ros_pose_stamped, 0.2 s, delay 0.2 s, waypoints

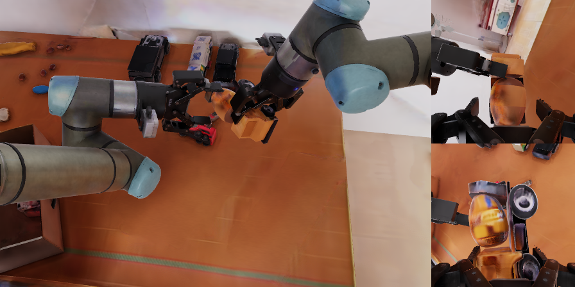R 456 -39 210, -4 43 -90, 39 -83 -40, 78. L 478 37 225, 20 -91 -36, -26 30 -92, 86. Camera -7 -16 856, 52 7 -85, 4 -100 -5
right_pose: {position: {x: 0.4555, y: -0.0392, z: 0.2102}, orientation: {x: -0.955, y: -0.198, z: -0.027, w: 0.217}}
right_gripper: {position: 0.0779}
left_pose: {position: {x: 0.4780, y: 0.0371, z: 0.2247}, orientation: {x: -0.168, y: 0.807, z: -0.566, w: 0.006}}
left_gripper: {position: 0.0859}

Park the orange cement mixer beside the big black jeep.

right_pose: {position: {x: 0.4553, y: -0.0390, z: 0.2104}, orientation: {x: -0.954, y: -0.199, z: -0.023, w: 0.222}}
right_gripper: {position: 0.0376}
left_pose: {position: {x: 0.4803, y: 0.0243, z: 0.2182}, orientation: {x: -0.168, y: 0.807, z: -0.566, w: 0.006}}
left_gripper: {position: 0.0854}
